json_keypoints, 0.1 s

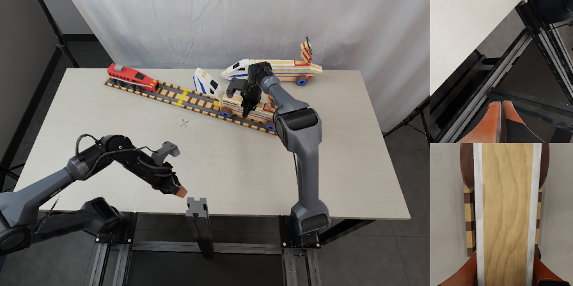R 451 -147 84, 15 6 -99, 93 -33 12, 31. L 53 63 210, -21 -62 -75, -57 -55 61, 2. Camera -192 -49 903, 50 3 -86, 3 -100 -2
{"right": {"points": [433.2, -153.8, 202.8, 427.5, -138.2, 81.3, 475.4, -155.4, 87.7]}, "left": {"points": [78.0, 138.0, 300.6, 46.5, 57.4, 216.8, 58.8, 69.2, 203.5]}}

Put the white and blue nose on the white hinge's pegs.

{"right": {"points": [440.5, -154.3, 199.1, 438.5, -138.0, 78.8, 473.3, -150.1, 82.3]}, "left": {"points": [78.0, 137.9, 300.6, 46.6, 57.5, 216.6, 58.6, 69.0, 203.7]}}
